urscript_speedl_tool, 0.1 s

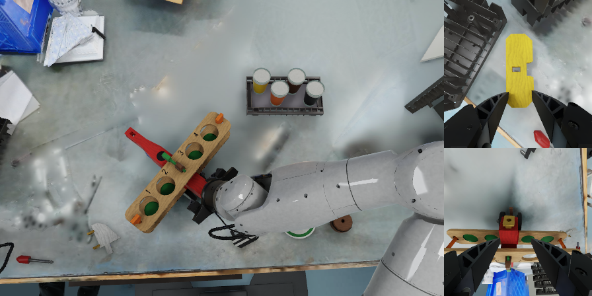R -54 876 210, -41 86 30, -59 0 -81, 59. L -620 987 92, -18 97 19, 73 0 68, 50. Camera 1026, 0 94 34, 100 0 0

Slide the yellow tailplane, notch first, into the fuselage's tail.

speedl(in_tool([0.007, -0.001, -0.001, 0.00, 0.00, 0.00]), a=5) # right
rq_move(86) # right
speedl(in_tool([0.000, 0.000, 0.000, 0.00, 0.00, 0.00]), a=5) # left
rq_move(235) # left
